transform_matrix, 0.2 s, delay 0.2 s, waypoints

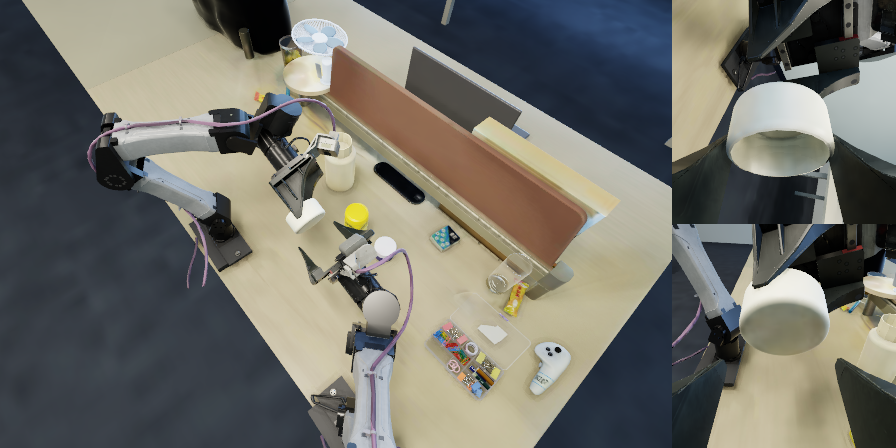R 141 -1 284, -2 97 24, 100 0 7, 86. L 144 60 302, 1 -96 -27, -33 -26 91, 73. Camera -23 -273 877, 30 41 -86, 79 -61 -1
right matrix: -0.067 0.998 -0.019 0.141 -0.240 0.003 0.971 -0.001 0.968 0.070 0.239 0.284; gripper: 0.086
left matrix: 0.944 -0.330 0.008 0.144 -0.083 -0.261 -0.962 0.060 0.319 0.907 -0.274 0.302; gripper: 0.073

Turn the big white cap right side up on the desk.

right matrix: -0.060 0.998 0.003 0.145 -0.245 -0.018 0.969 0.010 0.968 0.058 0.245 0.289; gripper: 0.087
left matrix: 0.944 -0.331 0.016 0.144 -0.077 -0.268 -0.960 0.060 0.322 0.905 -0.278 0.302; gripper: 0.031
